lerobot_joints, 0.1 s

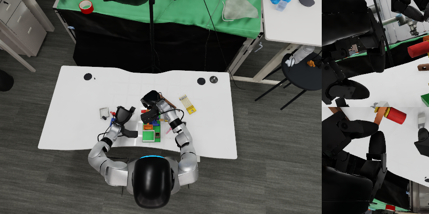R joints -50 -10 30 32 -49 -9 23, 365 38 135, 1 16 -99, 59 80 13, 0, tips 6 84 128, 5 91 124, -42 45 65. L joints -25 46 -55 21 44 6 42, 349 150 75, 58 -3 -81, -61 65 -46, 30, tips 14 -65 127, 12 -103 132, -36 -43 61. Camera -3 -33 1091, 36 0 -93, -2 -100 0
{"right_j1.pos": -49.5, "right_j2.pos": -10.1, "right_j3.pos": 29.7, "right_j4.pos": 31.8, "right_j5.pos": -49.3, "right_j6.pos": -9.5, "right_j7.pos": 22.6, "right_grip.pos": 0, "right_thumb_x.pos": 6.0, "right_thumb_y.pos": 84.0, "right_thumb_z.pos": 128.1, "right_index_x.pos": 5.0, "right_index_y.pos": 90.8, "right_index_z.pos": 124.0, "right_middle_x.pos": -42.4, "right_middle_y.pos": 45.3, "right_middle_z.pos": 64.6, "left_j1.pos": -25.4, "left_j2.pos": 45.8, "left_j3.pos": -54.6, "left_j4.pos": 21.0, "left_j5.pos": 43.7, "left_j6.pos": 5.9, "left_j7.pos": 42.5, "left_grip.pos": 31, "left_thumb_x.pos": 13.6, "left_thumb_y.pos": -65.4, "left_thumb_z.pos": 126.7, "left_index_x.pos": 12.3, "left_index_y.pos": -102.6, "left_index_z.pos": 131.8, "left_middle_x.pos": -36.3, "left_middle_y.pos": -42.7, "left_middle_z.pos": 60.5}

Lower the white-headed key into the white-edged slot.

{"right_j1.pos": -49.5, "right_j2.pos": -10.1, "right_j3.pos": 29.7, "right_j4.pos": 31.8, "right_j5.pos": -49.3, "right_j6.pos": -9.5, "right_j7.pos": 22.6, "right_grip.pos": 0, "right_thumb_x.pos": 6.0, "right_thumb_y.pos": 84.2, "right_thumb_z.pos": 128.0, "right_index_x.pos": 5.0, "right_index_y.pos": 90.9, "right_index_z.pos": 124.1, "right_middle_x.pos": -42.4, "right_middle_y.pos": 45.3, "right_middle_z.pos": 64.5, "left_j1.pos": -33.0, "left_j2.pos": 40.1, "left_j3.pos": -61.1, "left_j4.pos": 33.5, "left_j5.pos": 48.8, "left_j6.pos": 1.9, "left_j7.pos": 37.0, "left_grip.pos": 29, "left_thumb_x.pos": 13.8, "left_thumb_y.pos": -66.0, "left_thumb_z.pos": 126.6, "left_index_x.pos": 12.5, "left_index_y.pos": -101.9, "left_index_z.pos": 131.6, "left_middle_x.pos": -36.3, "left_middle_y.pos": -42.7, "left_middle_z.pos": 60.5}
